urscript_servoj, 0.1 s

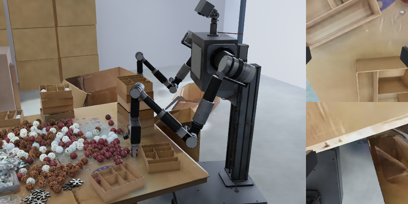R joints 119 -75 -84 -105 17 137 -2, 387 -409 124, -1 2 -100, 1 -100 -2, 82. L joints -112 -88 102 -112 -9 130 -18, 479 415 140, 5 -2 -100, 3 -100 2, 82. Camera 531 1773 881, -10 -93 -34, -99 11 0
servoj([2.0845, -1.3046, -1.4635, -1.8404, 0.2906, 2.3831, -0.0269]) # right
rq_move(0) # right
servoj([-1.9545, -1.5321, 1.7738, -1.9547, -0.1570, 2.2725, -0.3153]) # left
rq_move(0) # left

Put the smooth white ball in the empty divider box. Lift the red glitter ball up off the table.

servoj([2.0983, -1.3071, -1.4725, -1.8253, 0.2882, 2.3802, -0.0296]) # right
rq_move(15) # right
servoj([-1.9547, -1.5403, 1.7891, -1.9540, -0.1571, 2.2542, -0.3096]) # left
rq_move(18) # left
